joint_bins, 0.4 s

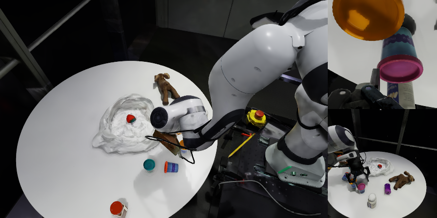R joints 45 27 -30 -136 -21 137 145, 415 12 67, -19 -51 -84, 93 -36 0, 72. Camera 327 497 860, 24 -55 -80, -92 -40 0

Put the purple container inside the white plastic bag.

80 109 124 127 178 146 102 209
